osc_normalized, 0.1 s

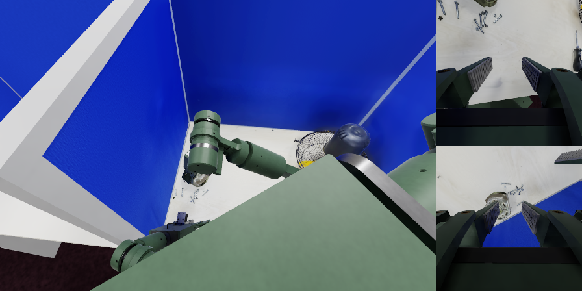R 435 -135 165, 20 7 -98, -36 93 -1, 43. L 303 -77 79, 18 -50 -85, -54 -77 34, 56. Base. Head -30 55. Camera 106 -34 828, 50 -29 -82, -49 -87 1

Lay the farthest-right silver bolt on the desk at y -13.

[0.000, 0.022, -0.001, 0.010, -0.002, 0.008, -0.07, 0.000, 0.000, 0.000, 0.000, 0.000, 0.000, -0.32, 0.000, 0.000, 0.000, 0.000, 0.000]
